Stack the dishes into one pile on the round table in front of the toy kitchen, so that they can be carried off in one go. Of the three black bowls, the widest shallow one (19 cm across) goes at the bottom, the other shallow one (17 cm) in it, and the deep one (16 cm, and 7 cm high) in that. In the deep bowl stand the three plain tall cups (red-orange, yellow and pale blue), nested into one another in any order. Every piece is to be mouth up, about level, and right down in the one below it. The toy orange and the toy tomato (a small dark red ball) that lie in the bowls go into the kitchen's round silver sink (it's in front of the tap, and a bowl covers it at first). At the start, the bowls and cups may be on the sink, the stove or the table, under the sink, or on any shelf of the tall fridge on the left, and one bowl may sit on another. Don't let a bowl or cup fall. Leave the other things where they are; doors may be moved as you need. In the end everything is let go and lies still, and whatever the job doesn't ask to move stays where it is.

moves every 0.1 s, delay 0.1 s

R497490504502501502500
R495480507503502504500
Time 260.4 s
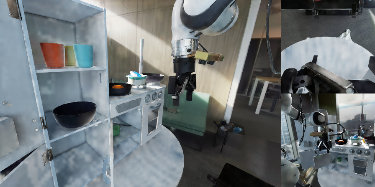C515 R540539357509599491424501435088e615446276

R487465520506504507500
R480453531509506510500
R473449544510508512483
R469450553511509514483
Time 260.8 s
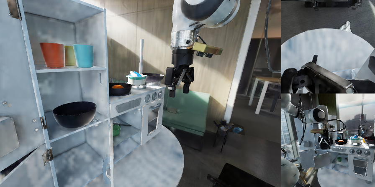C515 R535529365501600499423500437084e615446276

R469460552509509512472
R470470549507508511482
R471478545505508509486
R477486535503506507493
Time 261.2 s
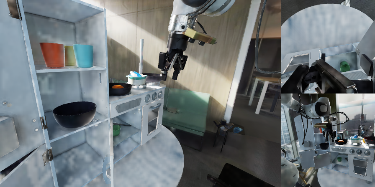C515 R527518378489599510419497442055e612445278

R477487535503506507486
R476486537504506507486
R474484541505507508488
R478488534504506507500
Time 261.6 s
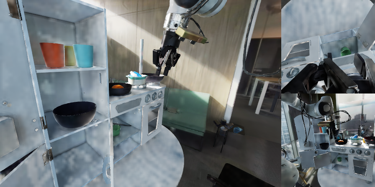C515 R521514388483597516417494445041e608444283

R477490536504506507490
R476490538504506507490
R473489543505506508493
R478492536504505507500
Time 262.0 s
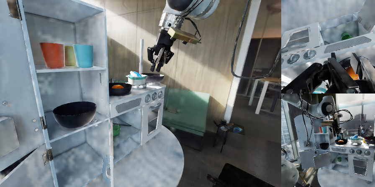C515 R514510398477594523415492448031e604443288

R477495537504505507500
R475496539504506508500
R473496543505506509500
R477498536503505507500
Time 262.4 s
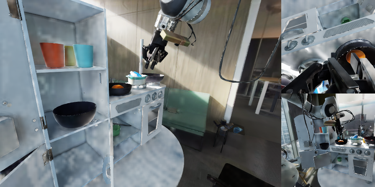C515 R508509408471591530414488451031e600442294

R478502536503505506500
R478504534503505506500
R479505533503505506500
R481506529503504506500
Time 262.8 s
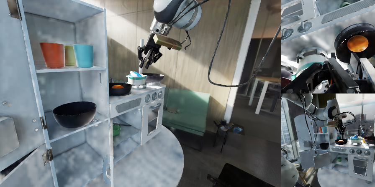C515 R502510417467588535413486453031e595442299

R485505525502504505500
R488506520501503503500
R490506516500502502500
R491506513
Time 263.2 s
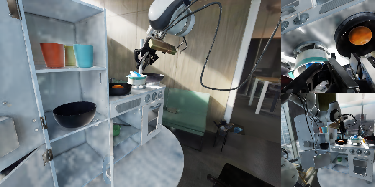C515 R498512422465586538412484454031e592443304

R492506512
R493506511
R493506511
R493505510
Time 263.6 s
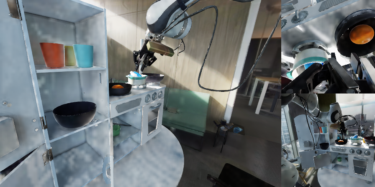C515 R497514424465586538412484455031e590443306

R495503509
R496502507
R497500505
R498500505
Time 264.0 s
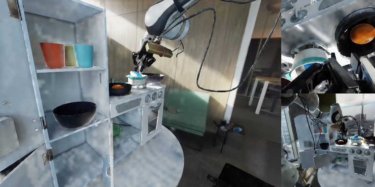C515 R496515426465586538412484455031e589444307

R498499504
R498500504
R498500504
R499501503
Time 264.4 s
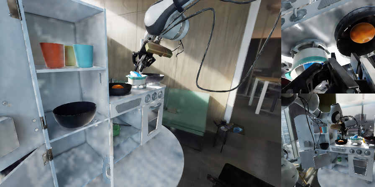C515 R495514426465586538412483455031e588444308

R499501502
hold
hold
hold
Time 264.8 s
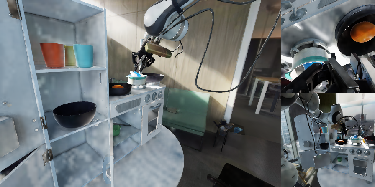C515 R495515427465586537412483456031e587444309

hold
R497507502
R494514505
R488526510
R484536514
R485531511
R484530512
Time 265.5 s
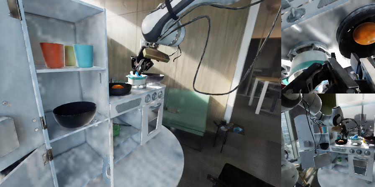C515 R493523430465586538412483456031e584445313

R484526511
R485521509
R486519508
R488517507
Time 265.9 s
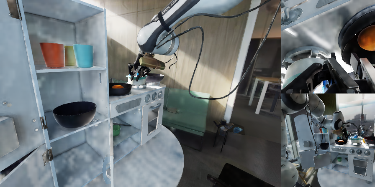C515 R489531433465586538412483456031e580448318

R489514506
R491511505
R491509503
R492508503
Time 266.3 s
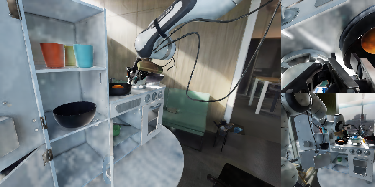C515 R488535435465586538412483457031e578449321

R492507502
R492508502
R492508502
R494506501
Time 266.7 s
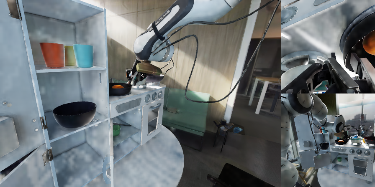C515 R486537437465586538412483457031e576450322

R495503500
R496501499
R496500498
R496500498
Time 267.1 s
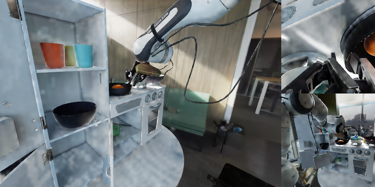C515 R486538437465586538412483457031e576451323

R497500497501499500468
R497500498501499500468
R498500498500499500472
R500500498500500500482
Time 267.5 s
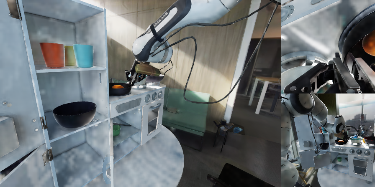C515 R485538437464585538412483456008e575451323

R501500499500500500492
hold
hold
hold
